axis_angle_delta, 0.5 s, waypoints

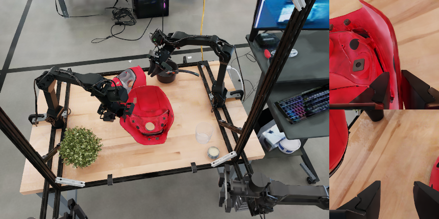R 74 -76 248, -50 67 -54, 86 41 -29, 25. L -160 84 216, -5 -36 -93, 41 84 -35, 7. Camera -888 5 1172, 61 -10 -79, -16 -99 0

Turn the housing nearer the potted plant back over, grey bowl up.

right position: -11.4 5.4 8.9; rotation: -0.76 -0.41 -0.50 19.8; gripper: 2.6
left position: 0.0 0.0 0.0; gripper: 0.0
